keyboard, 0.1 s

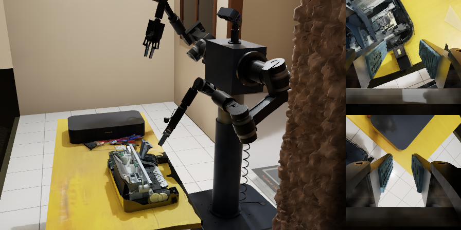R -149 437 2263, -27 96 -10, -83 -18 53, 27. L -56 770 1710, -51 85 -12, 12 21 97, 48. Camera 873, 0 34 94, 100 0 0

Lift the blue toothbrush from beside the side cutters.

L> a3 r4 w3 k2 e3
